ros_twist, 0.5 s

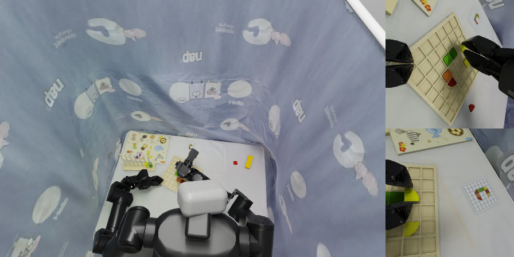R 468 124 35, 44 16 -89, -36 -87 -34, 24. L 367 239 15, 34 -72 -61, -91 -42 -1, 0. Camera -95 15 1438, 52 3 -85, 8 -100 1

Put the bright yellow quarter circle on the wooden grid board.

right_twist: {linear: {x: 0.000, y: -0.006, z: -0.019}, angular: {x: 0.01, y: 0.00, z: 0.01}}
right_gripper: {position: 0.022}
left_twist: {linear: {x: 0.000, y: 0.000, z: 0.000}, angular: {x: 0.00, y: 0.00, z: 0.00}}
left_gripper: {position: 0.000}
